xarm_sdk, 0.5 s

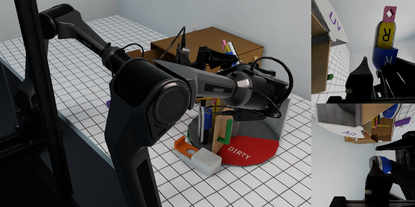R 360 -133 279, 52 81 -25, -84 54 -1, 34. L 364 -121 273, 88 -47 4, -14 -17 98, 62. Camera -207 -587 626, 51 68 -53, 80 -60 0
right.set_servo_cartesian([359.8, -132.8, 278.6, -177.6, 75.4, -120.3])
right.set_gripper_position(289)
left.set_servo_cartesian([364.2, -120.7, 273.2, 87.4, -12.1, 62.6])
left.set_gripper_position(527)

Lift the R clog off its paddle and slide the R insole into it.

right.set_servo_cartesian([374.5, -149.9, 271.1, -181.5, 74.3, -129.0])
right.set_gripper_position(0)
left.set_servo_cartesian([368.9, -117.8, 273.7, 87.2, -12.6, 63.6])
left.set_gripper_position(529)
